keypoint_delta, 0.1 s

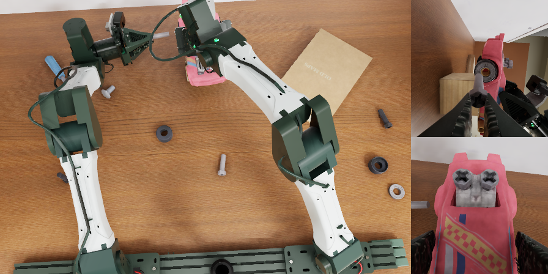R -17 742 543, -10 71 70, 99 -1 16, 88. L -166 797 569, 95 3 32, 2 -100 2, 18. Camera 886, -1 94 33, 100 1 0

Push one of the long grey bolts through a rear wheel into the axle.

R501504495512503497483503496 L509491506502512493504484493
